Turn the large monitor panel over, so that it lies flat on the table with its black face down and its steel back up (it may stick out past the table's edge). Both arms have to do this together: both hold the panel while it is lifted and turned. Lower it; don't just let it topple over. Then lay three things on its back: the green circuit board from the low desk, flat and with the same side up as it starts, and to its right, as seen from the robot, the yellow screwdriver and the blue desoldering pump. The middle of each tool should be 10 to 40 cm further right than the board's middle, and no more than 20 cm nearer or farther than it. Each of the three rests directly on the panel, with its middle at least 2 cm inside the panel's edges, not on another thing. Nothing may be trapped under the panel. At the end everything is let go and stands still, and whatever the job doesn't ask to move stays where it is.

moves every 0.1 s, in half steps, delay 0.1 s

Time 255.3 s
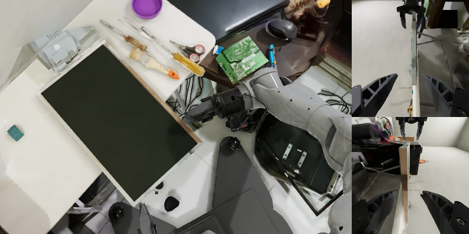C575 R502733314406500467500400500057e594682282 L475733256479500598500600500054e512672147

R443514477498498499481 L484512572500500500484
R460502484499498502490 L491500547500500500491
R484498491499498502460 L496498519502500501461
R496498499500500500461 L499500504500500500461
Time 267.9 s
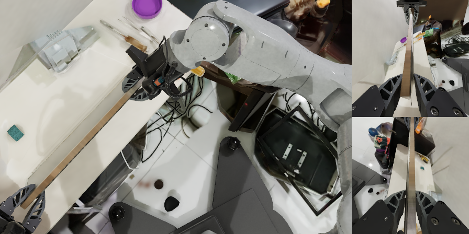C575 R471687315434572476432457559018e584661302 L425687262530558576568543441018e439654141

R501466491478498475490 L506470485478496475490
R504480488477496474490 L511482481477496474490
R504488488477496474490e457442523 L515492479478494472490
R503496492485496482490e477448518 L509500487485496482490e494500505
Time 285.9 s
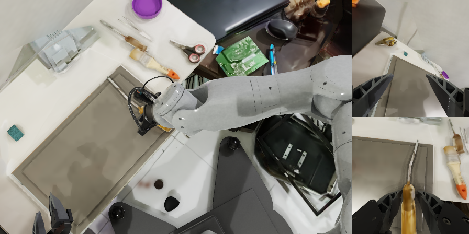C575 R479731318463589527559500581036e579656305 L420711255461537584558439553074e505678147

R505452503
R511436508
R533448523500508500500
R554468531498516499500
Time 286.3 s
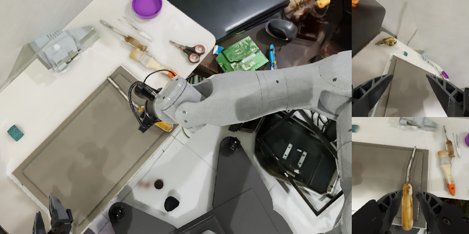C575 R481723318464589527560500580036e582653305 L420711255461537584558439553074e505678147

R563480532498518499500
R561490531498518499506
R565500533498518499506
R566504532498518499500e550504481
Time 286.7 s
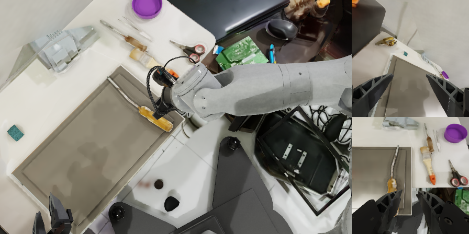C575 R493720325468590530569500572039e591650304 L420711255461537584558439553074e505678147

R565510529496518499500e549506479
R565516526496516499500
R565516529496516499500
R567514530497518498505
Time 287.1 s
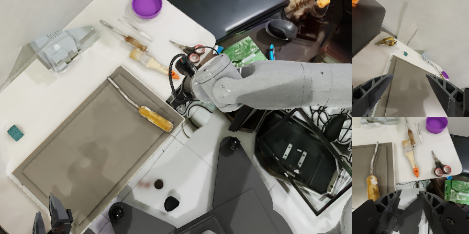C575 R506722331473591531577501563041e600650300 L420711255461537584558439553074e505678147

R567514533497520498505
R564516531498518499500
R567518530498518499500
R568518528497518498500
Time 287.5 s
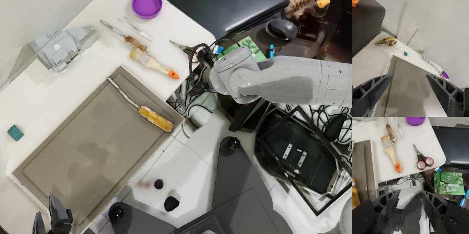C575 R519725337478592533585502553045e607648297 L420711255461537584558439553074e505678147

R567516530497518498500
R565518529496518499500e528502478
R566520527496518499500e528504478
R569524524497518498500
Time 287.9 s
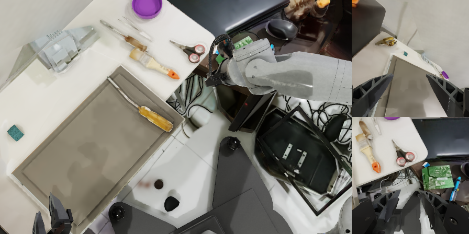C575 R532728343483593533591502542045e613647293 L420711255461537584558439553074e505678147

R569524524498518499506
R569524524498518499506
R570524522497518498500
R567526520497518498500
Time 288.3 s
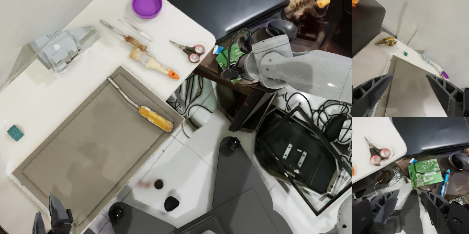C575 R545733348487593534595502530051e617647290 L420711255461537584558439553074e505678147

R568528518497518498500
R567530516497518498500
R569530517497518498500
R568532514497518498500
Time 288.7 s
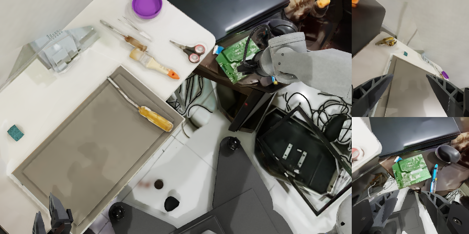C575 R559738353493594533598501518051e620646288 L420711255461537584558439553074e505678147

R567530513497518498500
R540520506496510499500
R534516504498508499500
R534518504498510499500
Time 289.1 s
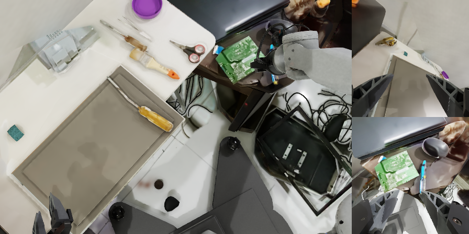C575 R569743355497595532600500508051e621646286 L420711255461537584558439553074e505678147

R537520504498510499500
R529516504497508500500
R523512502
R520510502498504499500
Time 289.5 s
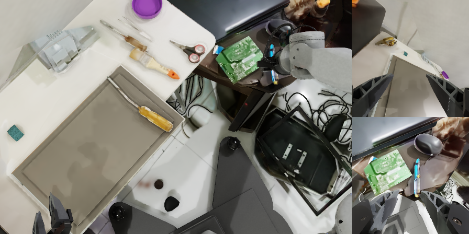C575 R575746356499595531600500502051e622646286 L420711255461537584558439553074e505678147

R516508502
R513508499500504500500
R510506500e502508494
R512506501
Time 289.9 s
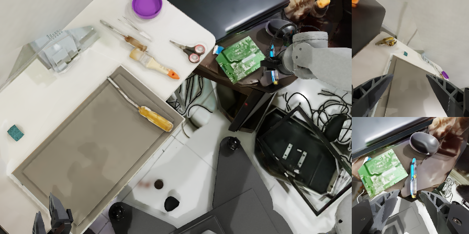C575 R578748357500595531600500500051e622646286 L420711255461537584558439553074e505678147

R512506501
R510506500
R504502501
hold
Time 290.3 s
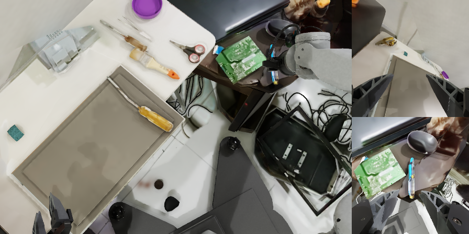C575 R579749357500595531600500500051e622647285 L420711255461537584558439553074e505678147

hold
hold
R502526514500496500500
R503552527500492500500
R502570526498494499492
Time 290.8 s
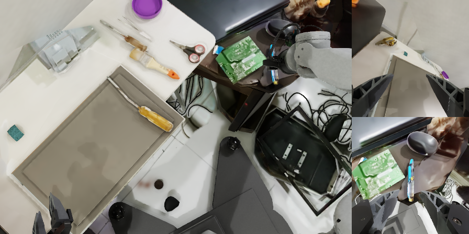C575 R580752359499595532600500502051e621649286 L420711255461537584558439553074e505678147

R500570524498496499492
R498556516498498499495
R499544512
R497522505499500502460
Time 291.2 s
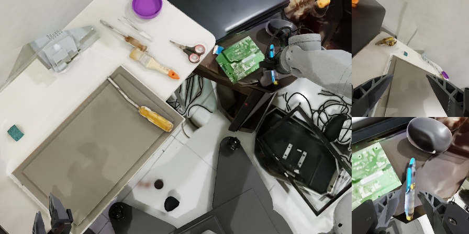C575 R580764364499595531600500504044e614656289 L420711255461537584558439553074e505678147

R497508500499500502460
R498502499500500500470
R498500499500500500482
R498500499500500500482
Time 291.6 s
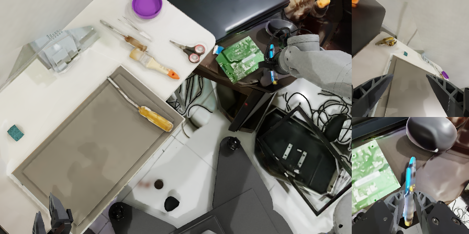C575 R580766364499595531600500504019e613657290 L420711255461537584558439553074e505678147

R498500499500500500482
R498472499
R498442499
R500410507
R499398509
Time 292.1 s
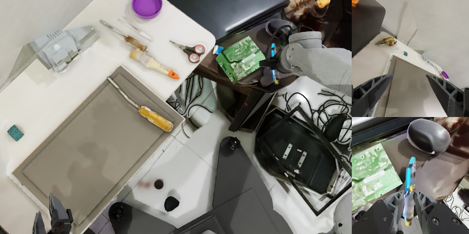C575 R580759363499595530600499504019e615654289 L420711255461537584558439553074e505678147

R499434509
R497476508e507500493
Re502508494
hold
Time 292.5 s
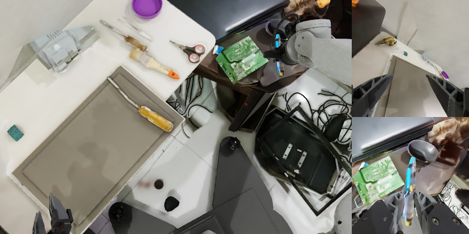C575 R580748364499595531600500504019e619649287 L420711255461537584558439553074e505678147

hold
hold
hold
hold
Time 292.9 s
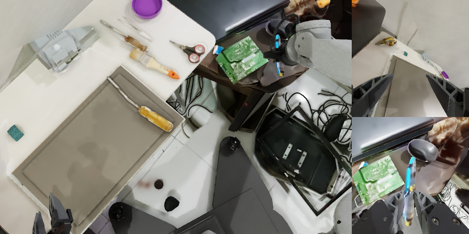C575 R580749364499595531600500504019e619650287 L420711255461537584558439553074e505678147

hold
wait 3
R475490487500494500490
R450480474500490500490
R436474469499488502490
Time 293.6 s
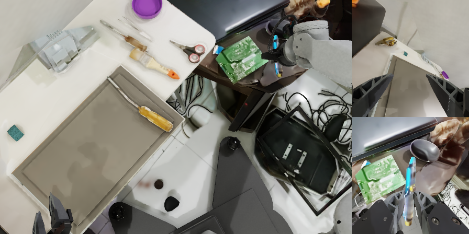C575 R577747362499595531600499507019e619650287 L420711255461537584558439553074e505678147

R439472472500488503490
R439472472502488501490
R439474472500488500490
R436474472500488503490
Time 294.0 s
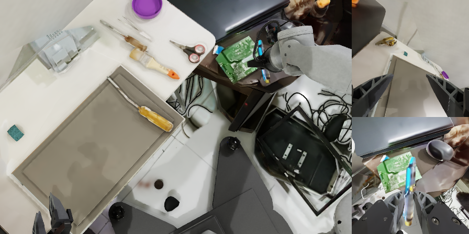C575 R565743356496595530599499516019e619649287 L420711255461537584558439553074e505678147

R433474470500488503490
R436476469500488500490
R433474470500486503490
R433474470500486503490
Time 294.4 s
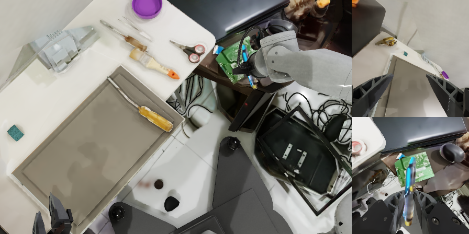C575 R552738350493595530597499524019e617650289 L420711255461537584558439553074e505678147

R438474471500488500490e483520507
R433474470499488502490e480524508
R433476467498488503490
R437478468499488502490
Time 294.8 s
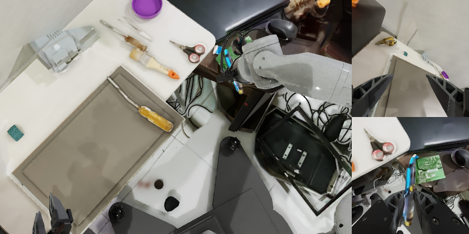C575 R540733344491595529595499533019e614653291 L420711255461537584558439553074e505678147

R436474469502488501490
R434474468500486503490
R434476468499486502490
R436478469500488500490
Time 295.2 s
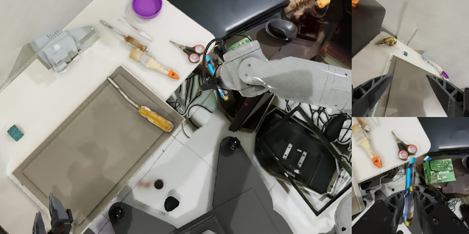C575 R528728337488595528591499541019e608656293 L420711255461537584558439553074e505678147

R433476467499488502490
R435478467499488502490
R436478469502486501490
R434482466499486502490
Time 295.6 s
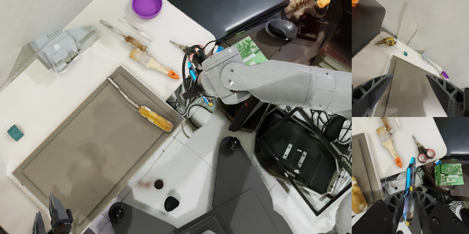C575 R515724331486595527588499548019e600658297 L420711255461537584558439553074e505678147

R434482466499488502490
R435484467500488500490e451488524
R435486467500488500490e449480528
R438484471502488501490
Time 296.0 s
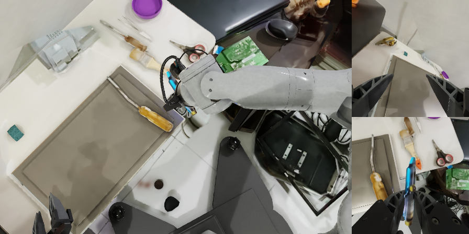C575 R502721324483595525583500556019e591659301 L420711255461537584558439553074e505678147

R436488469500488500490
R435494467500488500490
R437494465500486500490e443478518
R437498465500488500490e443470518
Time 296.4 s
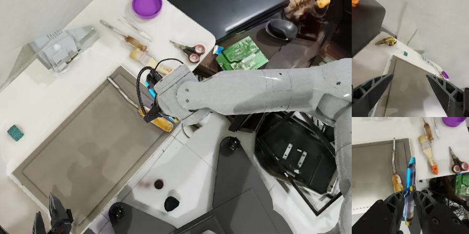C575 R489719317480595524577500563019e580658304 L420711255461537584558439553074e505678147

R438498471501488498490
R438502466500488500490
R438512466500488500490
R441520468500488500490e443486501
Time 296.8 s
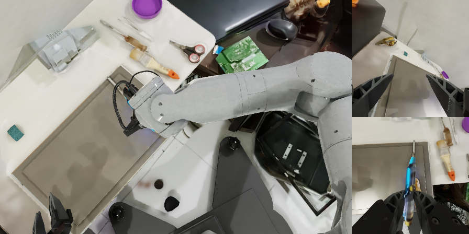C575 R476719310478595522572500570019e568655306 L420711255461537584558439553074e505678147

R448522470500488500490e447482502
R470512486501492498490
R483522493
R490530498
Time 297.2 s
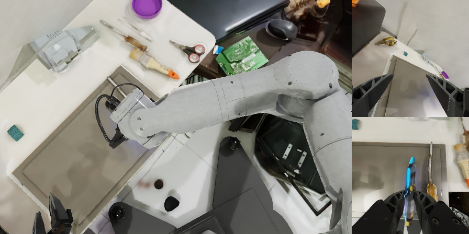C575 R468723305477595521567500575019e559654305 L420711255461537584558439553074e505678147

R495534494
R495526494e488496499
R496522495e490492500
R497514500
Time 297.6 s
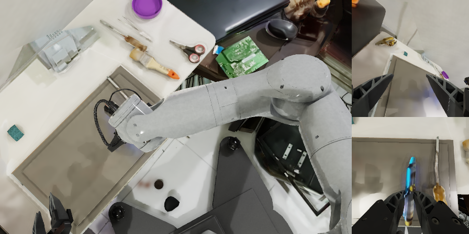C575 R466728304477595520567500575019e557655304 L420711255461537584558439553074e505678147

R496512502
R496512499
R497514498
R498514499
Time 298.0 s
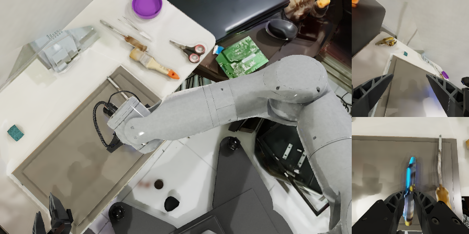C575 R465731304477595521567500575019e556655304 L420711255461537584558439553074e505678147

R498512499
R500506500
hold
hold
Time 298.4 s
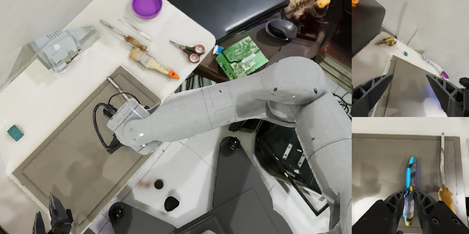C575 R465732304477595520567500575019e555656304 L420711255461537584558439553074e505678147

hold
R502502501500500500515
R502502501500500500515
R502500501500500500512
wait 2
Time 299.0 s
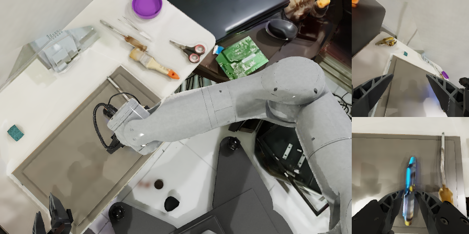C575 R465732304477595520567500575032e555656304 L420711255461537584558439553074e505678147

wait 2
R500488500
R500476500
R504454505
R510436507
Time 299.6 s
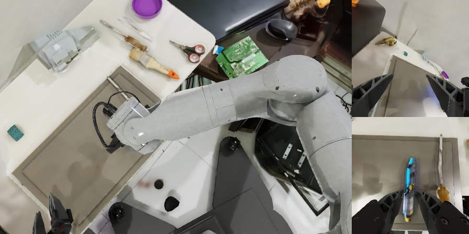C575 R465729303477595520567500575032e556654305 L420711255461537584558439553074e505678147

R531446522
R547466533
R560478537
R559486534e562474509
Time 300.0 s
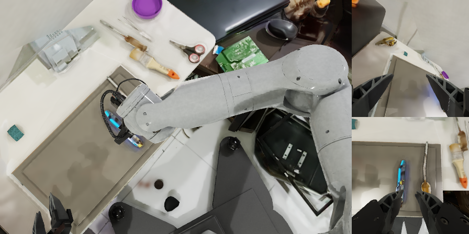C575 R473721308477595520566500575032e564650307 L420711255461537584558439553074e505678147

R561496535e564480506
R566502539
R564506538510492497500
R564510538517484493500
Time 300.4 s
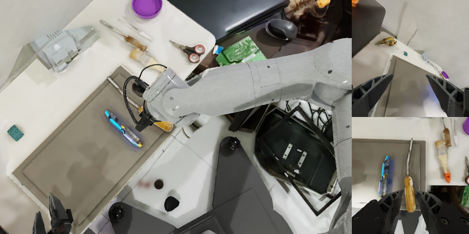C575 R485720315477595521565499576032e577647308 L420711255461537584558439553074e505678147

R563512532519480491500
R565512533519480491500
R565512533519480491500
R565514533519480491500
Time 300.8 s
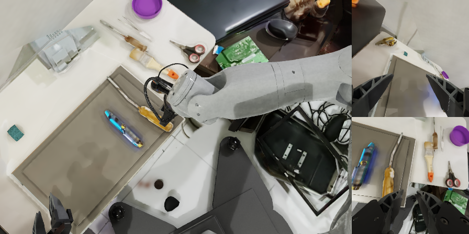C575 R497722323478592532553484583032e587645306 L420711255461537584558439553074e505678147

R566516532519480491500
R567516530519480491500
R567516530519480491500e549472486
R566516532519480491500e546468483
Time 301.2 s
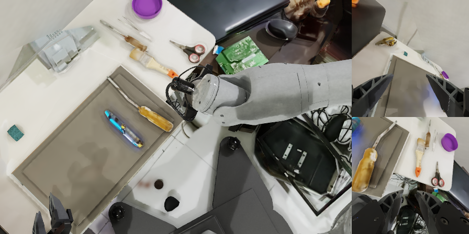C575 R510724330477588542539469587032e598643303 L420711255461537584558439553074e505678147

R565510536520480489500
R566510534520480489500
R566514532520480492500
R566518532519480491500
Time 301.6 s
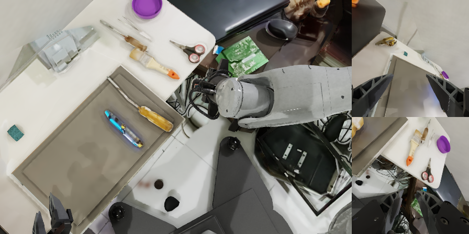C575 R522726338475582551522454586032e608639299 L420711255461537584558439553074e505678147

R568520528519480491500
R567520530520480492500
R570526525519482491500
R570526525519482491500
